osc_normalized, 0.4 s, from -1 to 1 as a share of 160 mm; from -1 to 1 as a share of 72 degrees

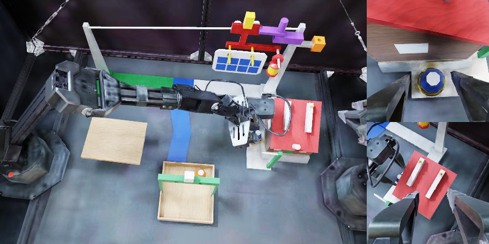R 106 -319 291, 61 41 -68, 56 -83 0, 33. L 144 -179 51, 1 -70 -71, -100 -2 1, 49. Camera -230 25 838, 44 2 -90, 9 -100 2

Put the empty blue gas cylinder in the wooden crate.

[0.000, 0.000, 0.000, 0.000, 0.000, 0.000, -0.09, -0.001, 0.003, -0.004, 0.000, 0.000, 0.000, -0.51]
